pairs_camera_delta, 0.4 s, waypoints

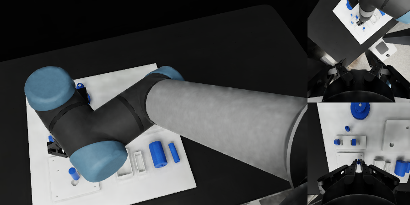R -167 121 739, -1 51 86, 97 -21 13, 12. L -288 136 420, -2 50 86, 90 39 -20, 85. Camera 757, 1 -51 -86

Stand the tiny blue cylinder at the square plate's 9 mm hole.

R: position x=+1 y=+2 z=+3 rotation rx=-0.2 ry=+0.1 rz=+0.0 grip=+32 | L: position x=+0 y=+0 z=+0 grip=+1
